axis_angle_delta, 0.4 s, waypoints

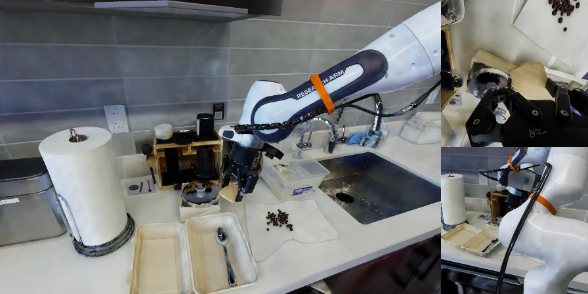R 647 155 116, 2 28 -96, -100 7 0, 71. Camera 246 501 550, 71 -53 -46, -58 -81 3

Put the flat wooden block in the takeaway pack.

position: -4.5 9.0 -1.1; rotation: -0.31 0.08 -0.95 15.3; gripper: 3.1
